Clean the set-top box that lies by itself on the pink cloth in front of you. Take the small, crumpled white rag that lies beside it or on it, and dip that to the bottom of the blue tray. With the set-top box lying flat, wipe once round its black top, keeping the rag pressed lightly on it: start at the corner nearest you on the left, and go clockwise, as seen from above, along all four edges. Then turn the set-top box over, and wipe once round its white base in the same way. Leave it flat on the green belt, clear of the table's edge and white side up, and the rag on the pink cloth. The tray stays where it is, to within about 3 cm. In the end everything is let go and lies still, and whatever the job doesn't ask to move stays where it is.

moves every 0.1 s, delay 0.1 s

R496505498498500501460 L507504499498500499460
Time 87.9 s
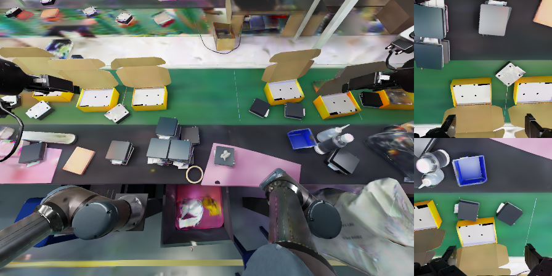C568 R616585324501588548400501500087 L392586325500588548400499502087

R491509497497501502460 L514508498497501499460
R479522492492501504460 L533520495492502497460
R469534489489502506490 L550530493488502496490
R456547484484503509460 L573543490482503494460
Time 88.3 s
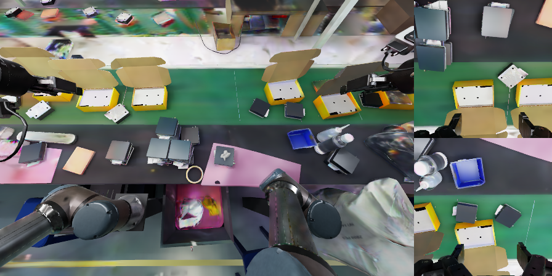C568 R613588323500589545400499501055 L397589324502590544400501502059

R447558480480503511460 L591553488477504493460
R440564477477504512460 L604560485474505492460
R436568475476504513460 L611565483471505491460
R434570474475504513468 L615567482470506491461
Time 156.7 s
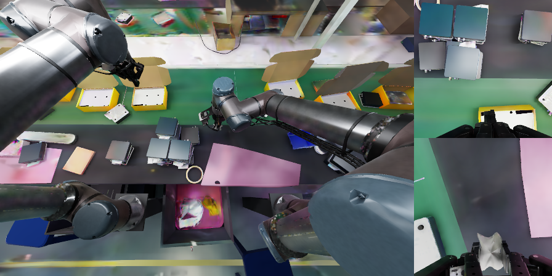C568 R515675342500600500475500403031 L428614357501600500400501501000

R491511575500483500490
R494513559500489500490
R496510539500494500490
R498507524
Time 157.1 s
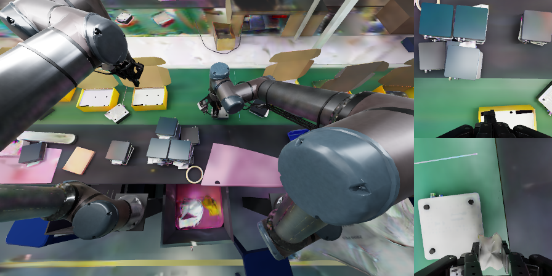C568 R513677359500600500488500401030 L428614357501600500400501501000

R499504513
R500502507
R501500504
R501500502
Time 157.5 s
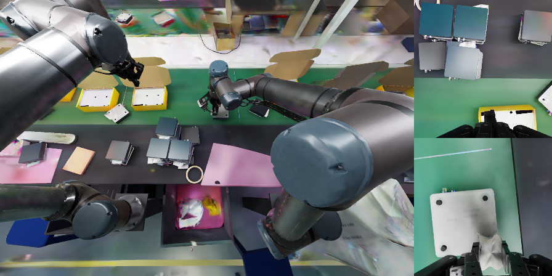C568 R513678362500600500489500401030 L428614357501600500400501501000

hold
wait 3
R499505497
R499510495
R499512496
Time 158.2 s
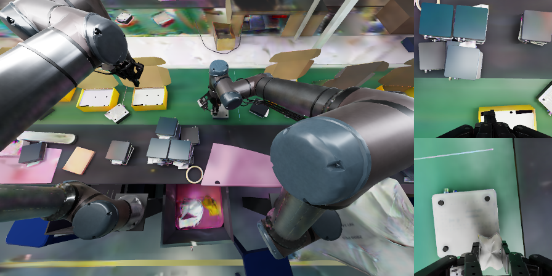C568 R513679363500600500489500401030 L428614357501600500400501501000

R499513496
R499511497
R499508498
R499506499
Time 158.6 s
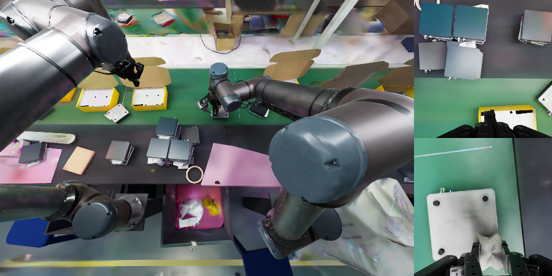C568 R513681362500600500489500401030 L428614357501600500400501501000

R499504499
R499502504
R499501508
R499502514
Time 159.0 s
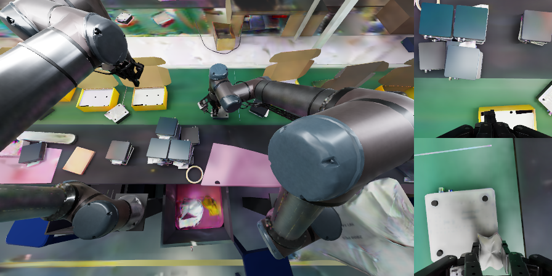C568 R513682362500600500489500401030 L428614357501600500400501501000

R499502519
R500502522
R500503522
R500503523
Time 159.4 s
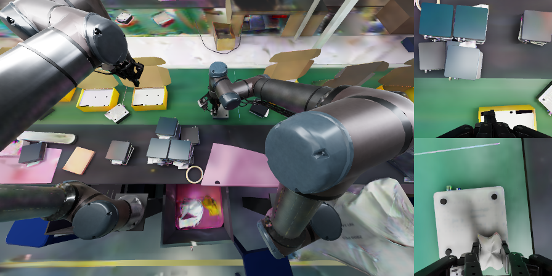C568 R513682367500600500489500401030 L428614357501600500400501501000

R500503523
R500503524
R500503525
R500502520
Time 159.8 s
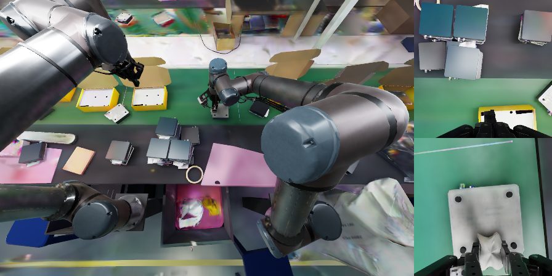C568 R513683372500600500489500401030 L428614357501600500400501501000

R501502521
R501501521
R501501523
R501501519
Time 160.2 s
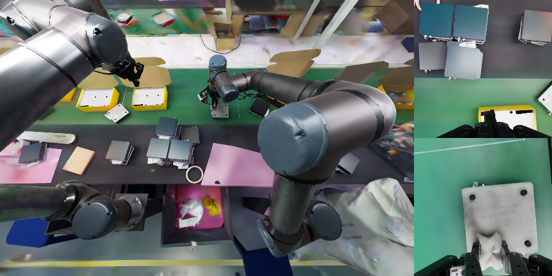C568 R513683377500600500489500401030 L428614357501600500400501501000

R505501513
R510502508
R515502504
R520502502
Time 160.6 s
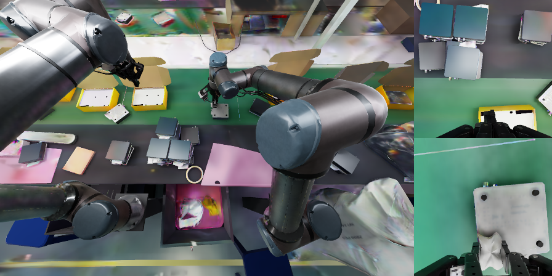C568 R514683380499600500489500401030 L428614357501600500400501501000

R524502501
R525502500
R525502499
R526502499
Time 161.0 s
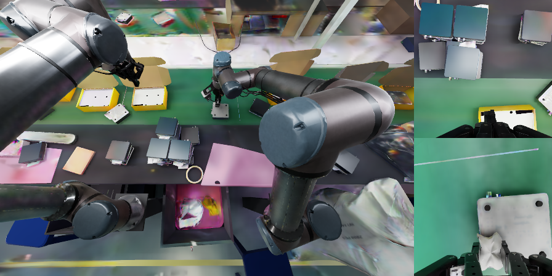C568 R519682380499600501489500401030 L428614357501600500400501501000

R526501499
R527501499
R522501499
R522501499
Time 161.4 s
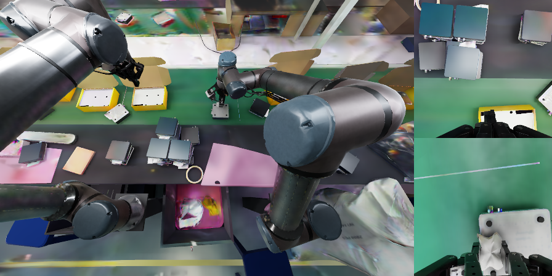C568 R524682380499600500489500401030 L428614357501600500400501501000

R522501499
R523501499
R519501499
R514501495
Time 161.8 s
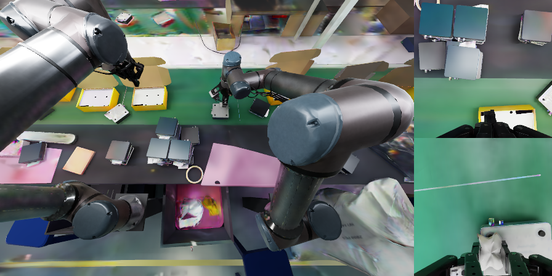C568 R529682380499600500489500401030 L428614357501600500400501501000

R509501491
R506501485
R503501480
R502501476
